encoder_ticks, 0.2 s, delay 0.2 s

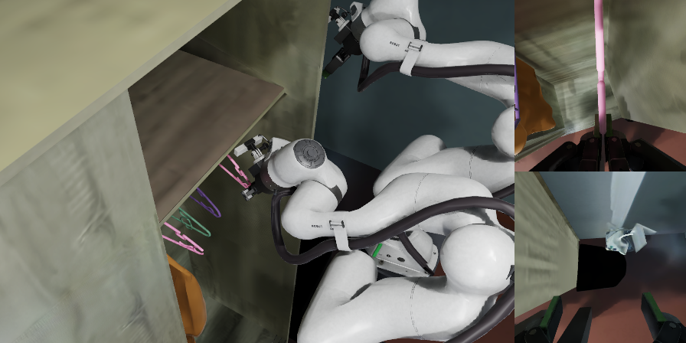R joints -10 -52 -24 -151 -6 128 -25, 346 -435 509, 50 -1 -87, -2 -100 0, 90. L joints 4 -52 -52 -167 -55 153 17, 357 -2 364, 53 -15 -83, -27 -96 0, 7. Camera -107 718 1373, 36 -58 -74, -85 -53 0
1931,1453,1771,331,1977,3507,1766,90,2095,1461,1461,147,1428,3787,2242,7

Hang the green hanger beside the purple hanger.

1931,1453,1771,331,1977,3507,1766,91,2090,1450,1459,142,1422,3790,2241,0
